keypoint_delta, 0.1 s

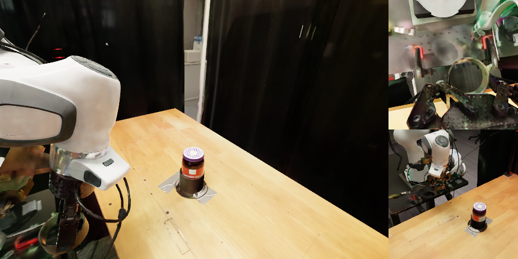R -251 382 254, -31 94 -13, -44 -2 90, 84. Camera 472, 2 47 88, 100 -5 0

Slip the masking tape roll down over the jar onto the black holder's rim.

R542443530479499536517501464
